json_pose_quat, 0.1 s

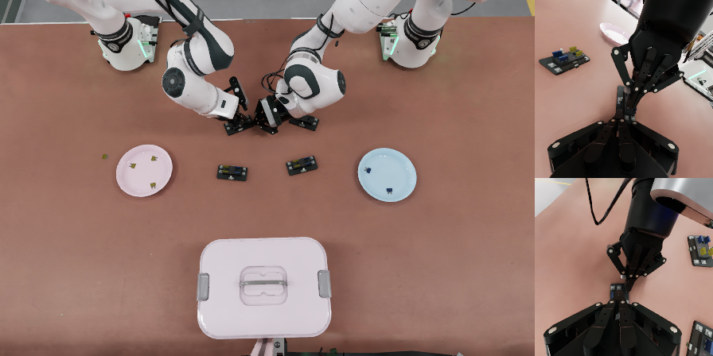R 290 -85 46, -24 39 -89, 92 39 -8, 3. L 296 -52 22, -1 -76 -65, -83 -35 42, 0. Camera 869 28 1034, -35 -3 -94, -1 100 -2
{"right": {"position": [0.290, -0.085, 0.046], "rotation": [0.217, -0.546, -0.804, -0.097], "gripper": 0.003}, "left": {"position": [0.296, -0.052, 0.022], "rotation": [0.369, 0.800, -0.432, 0.195], "gripper": 0.000}}

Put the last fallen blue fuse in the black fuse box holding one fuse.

{"right": {"position": [0.290, -0.081, 0.041], "rotation": [0.223, -0.544, -0.803, -0.098], "gripper": 0.000}, "left": {"position": [0.295, -0.051, 0.019], "rotation": [0.369, 0.800, -0.433, 0.192]}}
